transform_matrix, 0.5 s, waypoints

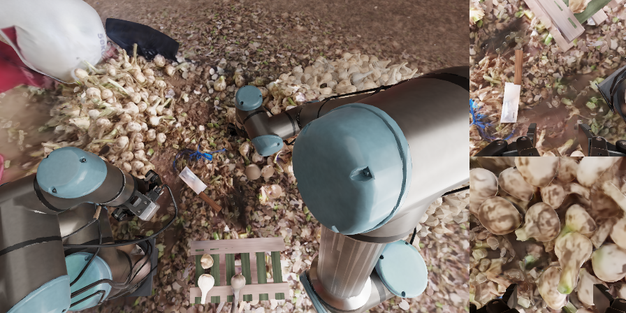R 432 -48 73, -1 0 -100, -37 -93 0, 88. L 184 243 276, 0 0 -100, -78 62 0, 53. Camera 82 -5 893, 33 0 -94, -5 -100 -2
right matrix: 0.928 -0.373 -0.006 0.432 -0.373 -0.928 -0.001 -0.048 -0.005 0.003 -1.000 0.073; gripper: 0.088
left matrix: -0.622 -0.783 0.003 0.184 -0.783 0.622 -0.001 0.243 -0.001 -0.003 -1.000 0.276; gripper: 0.053

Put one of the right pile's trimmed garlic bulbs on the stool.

right matrix: 0.932 -0.362 -0.007 0.430 -0.362 -0.932 -0.002 -0.046 -0.006 0.005 -1.000 0.070
left matrix: -0.621 -0.783 0.003 0.184 -0.783 0.621 0.000 0.243 -0.002 -0.002 -1.000 0.276
